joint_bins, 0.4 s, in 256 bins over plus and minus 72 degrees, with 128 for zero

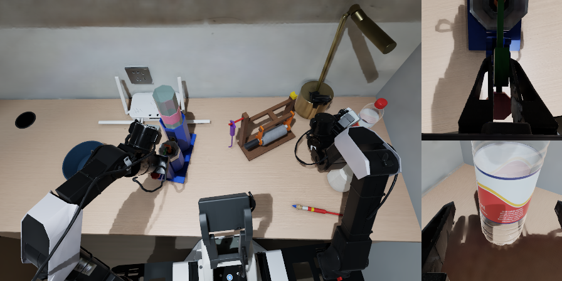R joints -2 115 -38 -60 -65 23, 386 -485 101, 37 -91 -18, -93 -38 -1, 86. L joints -31 94 -84 47 10 -12, 311 167 177, 41 -15 -90, -32 -95 1, 11. Camera 1 15 851, 47 -1 -88, -12 -99 -5

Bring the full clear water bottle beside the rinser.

121 132 125 123 135 123 217 129 131 126 127 128 129 0
